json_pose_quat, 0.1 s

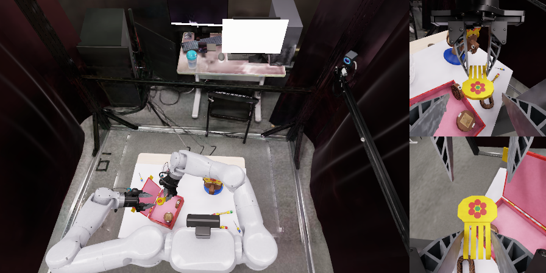R 276 220 297, -55 37 -75, 81 45 -37, 31. L 251 287 317, 20 -81 -55, -81 -45 38, 64. Camera -105 -16 1518, 54 3 -84, 4 -100 -1
{"right": {"position": [0.276, 0.220, 0.297], "rotation": [0.354, -0.524, -0.775, 0.000], "gripper": 0.031}, "left": {"position": [0.251, 0.287, 0.317], "rotation": [0.371, 0.800, -0.368, 0.295], "gripper": 0.064}}

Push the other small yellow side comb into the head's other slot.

{"right": {"rotation": [0.353, -0.524, -0.775, 0.001], "gripper": 0.000}, "left": {"position": [0.254, 0.271, 0.310], "rotation": [0.372, 0.801, -0.370, 0.287]}}
